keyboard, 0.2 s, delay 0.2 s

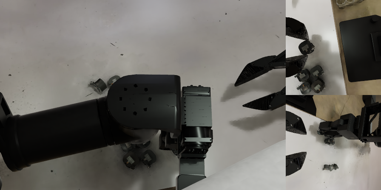R 203 680 227, -78 58 -22, -28 0 96, 41. L 81 773 136, 0 100 -2, -100 0 4, 35. Camera 827, 0 95 31, 100 0 0

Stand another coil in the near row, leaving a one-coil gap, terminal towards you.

R> x1 L> f6 x11
